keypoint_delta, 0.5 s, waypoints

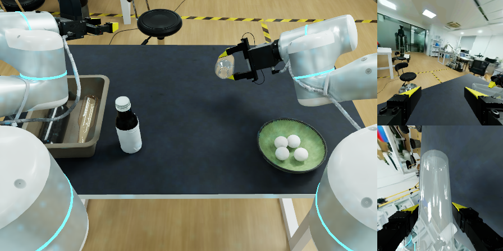R 123 655 832, -81 50 29, 32 81 -49, 61. L -246 532 877, 62 30 72, 78 -18 -59, 82. Camera 789, 1 75 66, 100 -1 0

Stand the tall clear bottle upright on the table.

R467508468522526502460431510
